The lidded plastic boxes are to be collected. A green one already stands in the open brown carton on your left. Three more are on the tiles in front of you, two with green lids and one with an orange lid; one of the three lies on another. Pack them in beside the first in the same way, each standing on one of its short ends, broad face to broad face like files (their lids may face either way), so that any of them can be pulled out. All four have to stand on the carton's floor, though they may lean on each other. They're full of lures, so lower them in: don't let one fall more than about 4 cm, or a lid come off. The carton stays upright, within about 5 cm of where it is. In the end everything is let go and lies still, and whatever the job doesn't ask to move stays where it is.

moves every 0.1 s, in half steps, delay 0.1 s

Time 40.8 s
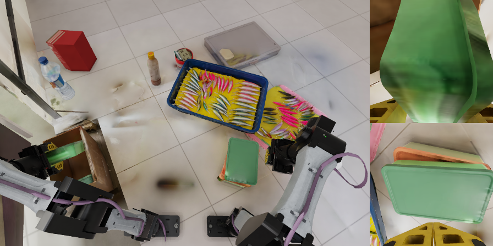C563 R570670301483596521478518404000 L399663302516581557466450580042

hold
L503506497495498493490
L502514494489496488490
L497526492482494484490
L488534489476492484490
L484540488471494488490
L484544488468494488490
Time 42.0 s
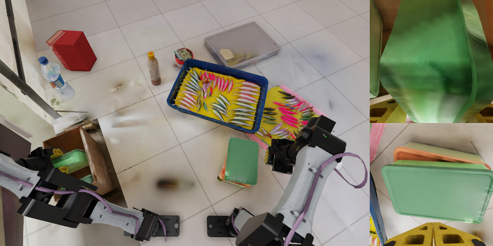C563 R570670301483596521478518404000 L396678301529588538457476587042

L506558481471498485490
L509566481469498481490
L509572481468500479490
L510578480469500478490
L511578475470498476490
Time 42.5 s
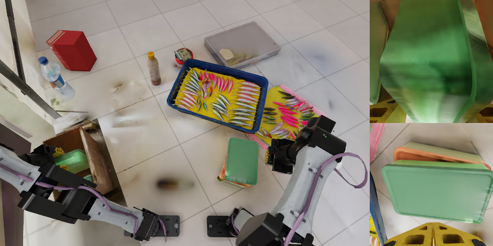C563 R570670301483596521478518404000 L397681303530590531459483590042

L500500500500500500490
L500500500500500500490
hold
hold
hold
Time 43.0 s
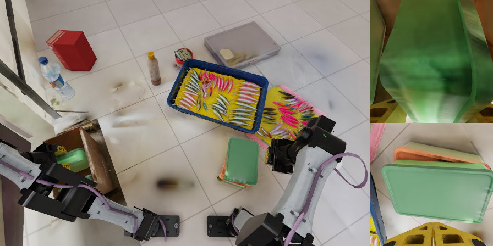C563 R570670301483596521478518404000 L397681304530590532459482589042

hold
hold
L500502497497500500509
L500502497497500503500
L498502496493498507500
L498502496492498512500
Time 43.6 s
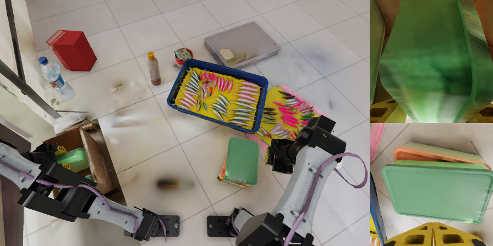C563 R570670301483596521478518404000 L397682304530590532459482590042

L497498495491496519500
L494492495489494525500
L491484495489494528500
L489476498490494532500
L489476498490494529500
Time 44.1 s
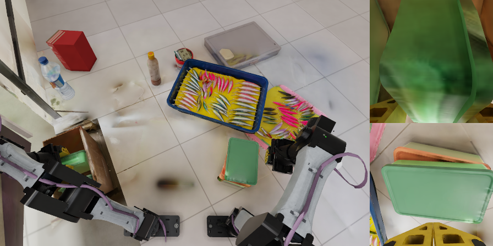C563 R570670301483596521478518404000 L398685303524593528460484590042

L486478495492492527500
L481480497494494524500
L481480494495494520500
L480480495495496520500
L481478494495496520500
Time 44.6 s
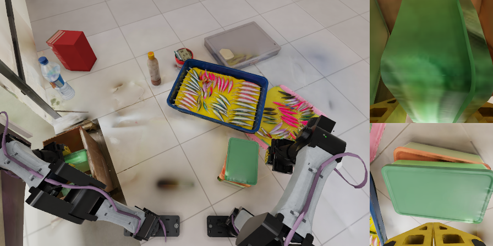C563 R570670301483596521478518404000 L399684304520594527459484590042

L480478493495496520500
L480478493497496519500
L480478493497496519500
L481478494497498519500
L481478494497498519500
L481478494497498519500
L481478494497498519500
L481478494497498519500
L481478494497498519500
L484482497497498516500
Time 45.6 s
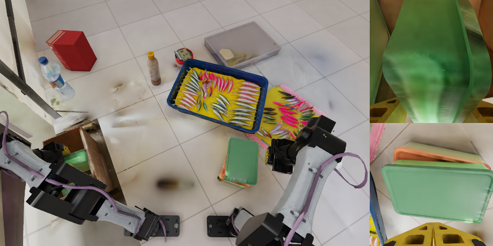C563 R570670301483596521478518404000 L398683303516595525459483590042

L489488498499498510500
L494496500
hold
hold
hold
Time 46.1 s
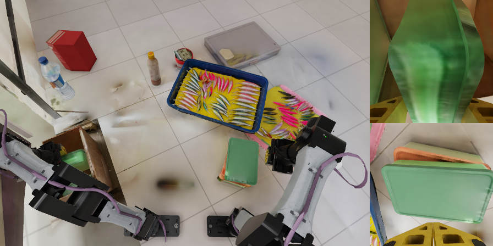C563 R570670301483596521478518404000 L397682303512596525459482589042

hold
L497504500497498495490
L496508499494496489490
L496512496489496488490
L497522495486498485490
L501528490485498487490
L504532487484500485490
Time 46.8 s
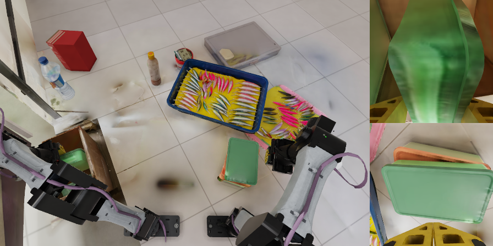C563 R570670301483596521478518404000 L396682303514596523458485589042

L505534486482500484490
L505532486482500484490
L508534485479498484490
L509534484479498484490
L510532482479498484490
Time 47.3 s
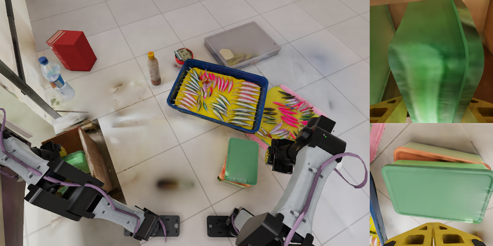C563 R570670301483596521478518404000 L396685302517597517457492590042

L512532481478498483490
L513532479476500482490
L512528481479500481490
L513528479479500481490
L514528478479498481490
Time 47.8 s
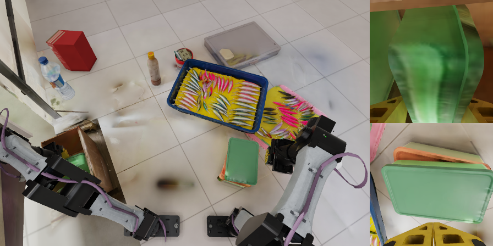C563 R570670301483596521478518404000 L396688301521597510457500590042

L516528476479498481490
L516528476481498483490
L514528481482500484490
L515528484484500485490
L515528484484500485490
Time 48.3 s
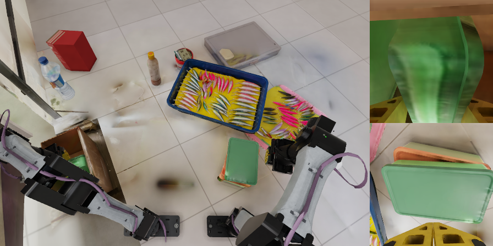C563 R570670301483596521478518404000 L396689300523597506456505590042

L515528484484500485490
L515528484484500485490
L513528482484500485490
L514528481484500485490
L513528482485500484490
L513528482485500484490
L513526482485500487490
L514528481485500487490
L514528481485500487490
L514528481485500487490
L516528482485500487490
L516528482485500487490
L514526481485500487490
L514526481485500487490
L516526482486500485490
L514526481486500485490
L514526481485502487490
L516526482485502487490
L516526482486502485490
L514526481486500485490
L514526481486500485490
L514526481485502487490
L515526484485502487490
L516526482486502485490
L509512481491500489490
L503498481497498492490
L506498481491498489490
L507498483488498487490
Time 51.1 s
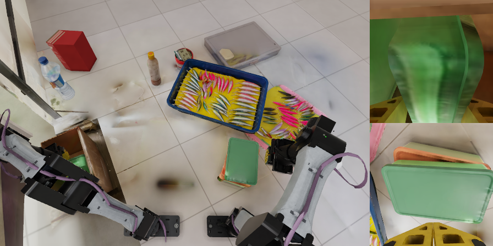C563 R570670301483596521478518404000 L396689300524597505456506590042

L506502484486498485490
L508506485485498487490
L509512484488498489490
L510514485490498491490
L509512487492500491514
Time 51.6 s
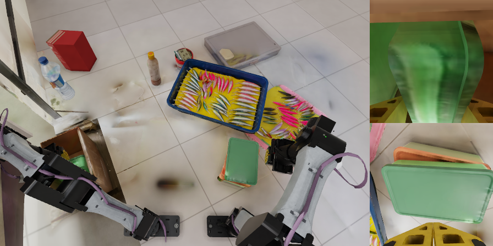C563 R570670301483596521478518404000 L396689300526597503456509589042

L509512487492500491510
L511512488492500491507
L512512492495498490500
L514512494497498489500
L512512495497498489500
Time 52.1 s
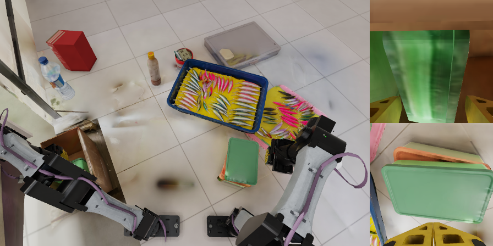C563 R570670301483596521478518404000 L395689298525597500456511589052

L514510496497498489500
L509508490494498495500
L506504484490498502500
L504488477483498517500
L503470473481500531500
L500434476478500552500
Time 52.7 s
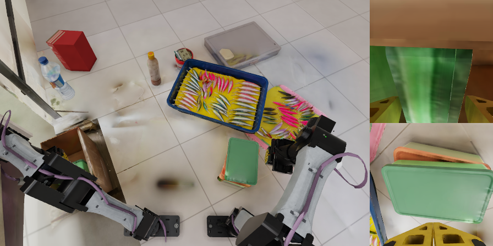C563 R570670301483596521478518404000 L395690295520598492455516588052

L500408482477500568500
L513392488479500575500
L526388491479498575500
L553398504486512560500
L573410514491524546500
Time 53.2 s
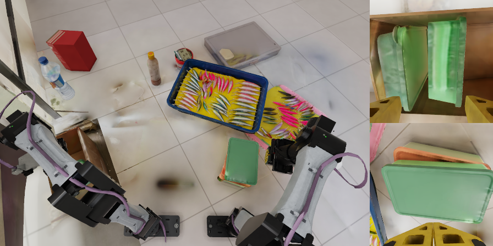C563 R570670301483596521478518404000 L402669296474595483456504590052

L599432524497554527495
L615448527498578514495
L627468522498602506493
L632480521499618501495
L635492523499628499492
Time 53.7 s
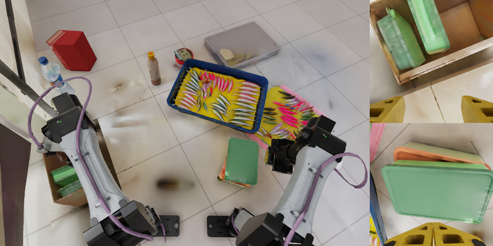C563 R570670301483596521478518404000 L426658300457590503504499600044

L638496529498634496495
L641500534500638497492
L644502537501640496495
L648502535502642494492
L648500535505642494495
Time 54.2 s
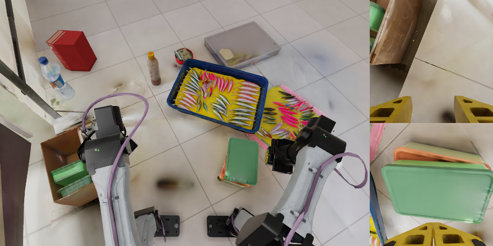C563 R570670301483596521478518404000 L452656304474590534577498564032

L652502534505644494492
L655502531507644493495
L657504528507646493492
L657504525508646491494
L659508523508646491492
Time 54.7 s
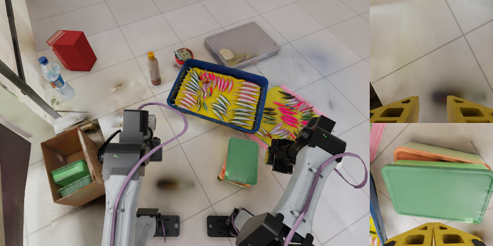C563 R570670301483596521478518404000 L479657308511591541598496482020

L656508521508646488495
R500502500496500504500 L654506519509646487493
R500506500492500509500 L653502518509646484495
R512518511480498520500 L653506518509644481494
R521528519470498527500 L648512514507642480500
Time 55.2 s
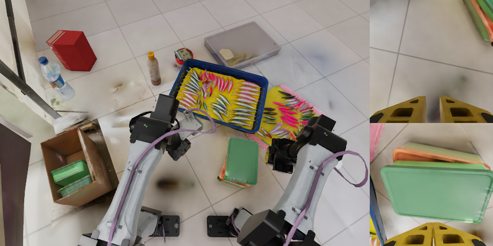C563 R571671302480596518477513404000 L506663312539591513549492413008

R533554529466498532500 L647530521507626480500
R534572531465498533500 L649546528507610477500
R521576519473498527500 L639572527506582478495
R512570511479498521500 L628592525504558477495
R497548497488498513500 L591594509500536482500
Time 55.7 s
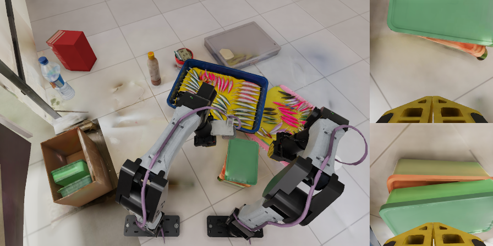C563 R579686309463593497477487404000 L532677318542590487488491401000

R493534493494498510500 L560592492495522485500
R490520491496498507500 L533570484492512488500
R488514489496498507500 L522550485491508489500
R488512489496498507500 L522524490492506488500
R488510489496500507500 L521512492492506488500
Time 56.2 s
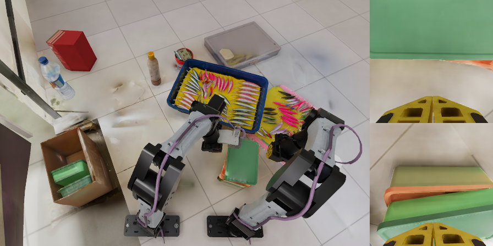C563 R579688309462592496477486404000 L536690317542590484482491402000

R488510489495500506500 L519508488492506488500
R488510489495500506500 L518508486489506488500
R491510489495500506500 L517508483488506489500
R489510488495498506500 L516504485488506489500
R489510488495498506500 L516504485488506489500
